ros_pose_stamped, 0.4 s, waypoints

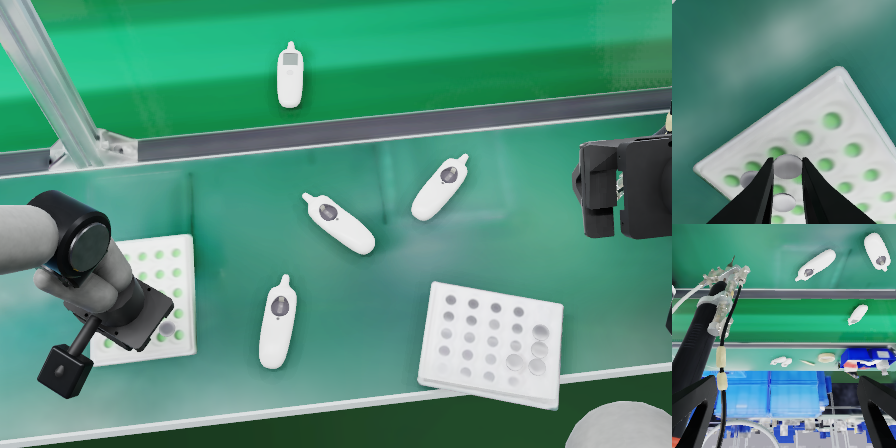R 278 -245 362, 56 2 -83, -2 100 0, 89. L 311 227 28, 0 2 -100, 58 81 1, 18. Camera 11 20 860, 45 -4 -89, -10 -100 0
right_pose: {position: {x: 0.2780, y: -0.2447, z: 0.3619}, orientation: {x: -0.011, y: 0.956, z: 0.005, w: 0.293}}
right_gripper: {position: 0.0894}
left_pose: {position: {x: 0.3108, y: 0.2268, z: 0.0279}, orientation: {x: -0.306, y: -0.952, z: -0.007, w: 0.004}}
left_gripper: {position: 0.0177}

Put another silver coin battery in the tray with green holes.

right_gripper: {position: 0.0893}
left_pose: {position: {x: 0.3128, y: 0.2246, z: 0.0286}, orientation: {x: -0.309, y: -0.951, z: -0.004, w: -0.001}}
left_gripper: {position: 0.0158}
